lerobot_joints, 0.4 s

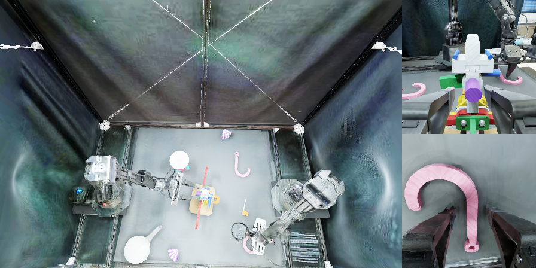R joints 42 2 45 0 42 54, -186 -273 13, 0 -1 -100, 98 -19 0, 37. L joints 9 11 56 19 -68 -6, 2 22 146, -16 -99 -3, -99 16 -1, 35. Camera -219 16 1240, 44 -1 -90, 1 -100 1
{"right_j1.pos": 41.8, "right_j2.pos": 2.0, "right_j3.pos": 45.5, "right_j4.pos": 0.1, "right_j5.pos": 41.6, "right_j6.pos": 53.8, "right_grip.pos": 60, "left_j1.pos": 8.8, "left_j2.pos": 10.9, "left_j3.pos": 56.2, "left_j4.pos": 19.2, "left_j5.pos": -68.1, "left_j6.pos": -5.6, "left_grip.pos": 57}

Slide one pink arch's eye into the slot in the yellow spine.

{"right_j1.pos": 42.0, "right_j2.pos": 1.8, "right_j3.pos": 45.9, "right_j4.pos": -0.3, "right_j5.pos": 41.1, "right_j6.pos": 53.9, "right_grip.pos": 0, "left_j1.pos": 8.8, "left_j2.pos": 10.9, "left_j3.pos": 56.1, "left_j4.pos": 19.2, "left_j5.pos": -68.1, "left_j6.pos": -5.6, "left_grip.pos": 58}
